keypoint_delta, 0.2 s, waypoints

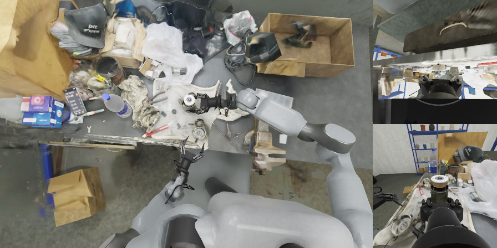R 11 981 267, -87 49 4, 5 0 100, 63. L 55 1014 86, 41 28 87, -91 0 42, 89. Camera 1065, 0 99 17, 100 0 0

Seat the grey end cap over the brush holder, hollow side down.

R500500500500500507500500493 L511516523496502502504501499
